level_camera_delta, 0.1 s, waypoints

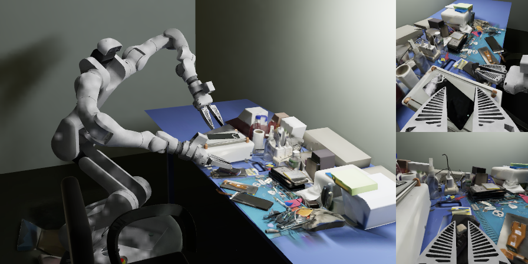R 138 792 1725, 90 41 15, 16 0 -99, 22. L 91 654 1893, 47 77 -43, -69 1 -73, 61. Camera 841, 0 34 94, 100 0 0

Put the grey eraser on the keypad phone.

R500498500500499499517 L499499500500500500501
